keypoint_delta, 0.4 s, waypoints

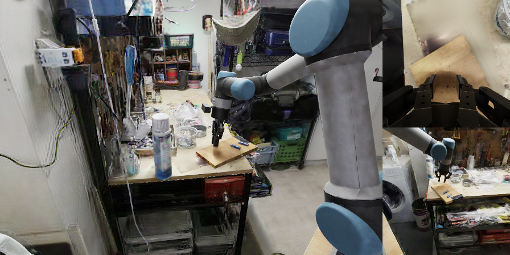R 101 483 848, -15 97 -20, -9 19 98, 31. Camera 560, -1 44 90, 100 1 0

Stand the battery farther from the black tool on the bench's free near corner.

R511500519547501496589499500
